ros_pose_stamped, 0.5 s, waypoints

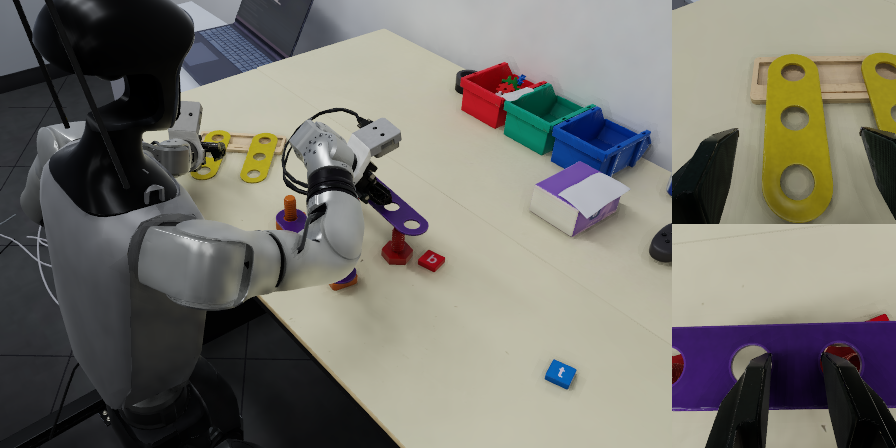R 388 12 95, 67 -9 -74, -15 -99 -2, 29. L 268 368 50, 63 64 -44, 71 -71 -1, 71. Camera -188 -595 708, 49 61 -63, 78 -63 0
right_pose: {position: {x: 0.3880, y: 0.0120, z: 0.0951}, orientation: {x: 0.929, y: -0.074, z: 0.362, w: 0.019}}
right_gripper: {position: 0.0288}
left_pose: {position: {x: 0.2682, y: 0.3681, z: 0.0503}, orientation: {x: -0.784, y: -0.321, z: -0.489, w: 0.207}}
left_gripper: {position: 0.0713}

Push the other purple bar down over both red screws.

right_pose: {position: {x: 0.3917, y: 0.0382, z: 0.0865}, orientation: {x: 0.925, y: -0.065, z: 0.375, w: 0.019}}
right_gripper: {position: 0.0233}
left_pose: {position: {x: 0.2682, y: 0.3680, z: 0.0501}, orientation: {x: -0.785, y: -0.321, z: -0.489, w: 0.206}}
left_gripper: {position: 0.0722}
